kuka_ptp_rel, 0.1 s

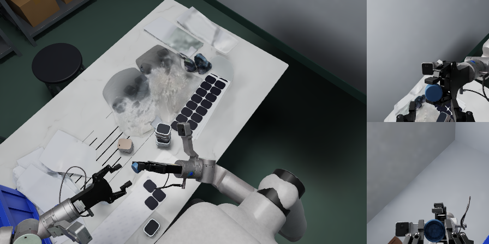R joints -26 7 -8 -124 75 24 43, 318 -51 372, 49 61 62, 69 16 -71, 29. L joints -67 60 68 -107 -50 -26 -52, 329 6 382, -17 -98 -10, -72 19 -66, 52. Camera 89 12 1103, 29 -31 -91, -72 -69 0

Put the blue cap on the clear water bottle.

R: GRIP(0.0)
L: GRIP(51.0)
